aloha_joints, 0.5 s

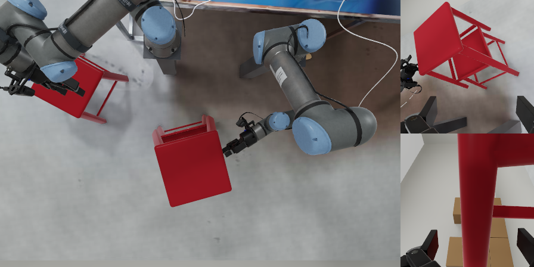R joints -256 -138 -133 -80 -19 -100, -492 -13 -30, -56 83 4, 0 5 -100, 88. L joints 38 -79 -115 -85 131 -46, -258 543 275, -44 -50 -75, 3 82 -57, 87. Camera -291 192 1218, -9 -8 -99, 5 -100 7
[0.661, -1.378, -2.010, -1.480, 2.288, -0.806, 1.00, -4.461, -2.417, -2.329, -1.395, -0.332, -1.745, 1.00]

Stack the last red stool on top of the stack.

[0.661, -1.378, -2.010, -1.480, 2.288, -0.806, 1.00, -4.376, -2.428, -2.416, -1.284, -0.313, -1.755, 1.00]
